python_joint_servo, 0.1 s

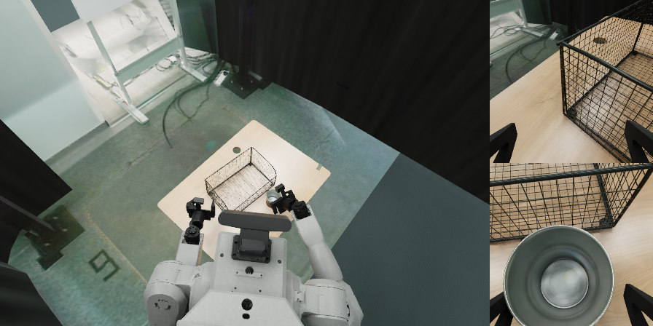R joints 2 -28 19 110 -10 -50 22, 524 -123 70, 54 45 -71, 63 -77 -1, 89. L joints -31 5 3 -127 5 26 1, 446 240 138, 94 -3 -35, -3 -100 0, 90. Camera -96 10 1415, 52 3 -85, 10 -100 2
right.servo_j([0.040, -0.486, 0.336, 1.916, -0.167, -0.873, 0.389])
right.gripper.move(0.089)
left.servo_j([-0.544, 0.081, 0.048, -2.213, 0.085, 0.450, 0.017])
left.gripper.move(0.090)

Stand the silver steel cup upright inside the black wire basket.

right.servo_j([0.024, -0.481, 0.362, 1.891, -0.180, -0.850, 0.366])
left.gripper.move(0.089)
